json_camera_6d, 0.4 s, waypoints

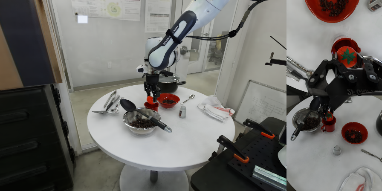R 49 24 882, -1 90 44, 56 37 -74, 54. Camera 520, 1 -90 -44
{"arm": {"position": [0.049, 0.024, 0.882], "rotation": [0.831, -0.237, 0.503, 0.556, 0.369, -0.745], "gripper": 0.054}}

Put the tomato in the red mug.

{"arm": {"position": [0.049, 0.025, 0.881], "rotation": [0.829, -0.239, 0.506, 0.559, 0.360, -0.747], "gripper": 0.014}}
